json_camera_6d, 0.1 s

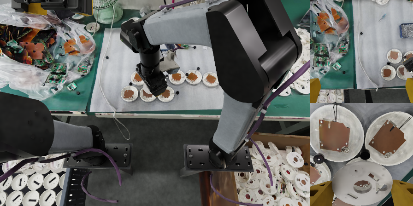R -11 -64 597, 3 44 90, 53 75 -39, 58. L -212 -218 385, 3 -3 100, 100 3 -3, 93. Camera 768, 0 -45 -89
{"right": {"position": [-0.011, -0.064, 0.597], "rotation": [0.849, -0.483, 0.215, 0.528, 0.755, -0.389], "gripper": 0.058}, "left": {"position": [-0.212, -0.218, 0.385], "rotation": [0.033, -0.999, -0.031, 0.999, 0.034, -0.029], "gripper": 0.093}}

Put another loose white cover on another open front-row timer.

{"right": {"position": [-0.018, -0.053, 0.601], "rotation": [0.854, -0.465, 0.234, 0.520, 0.761, -0.387], "gripper": 0.046}, "left": {"position": [-0.212, -0.218, 0.385], "rotation": [0.033, -0.999, -0.031, 0.999, 0.034, -0.029], "gripper": 0.093}}
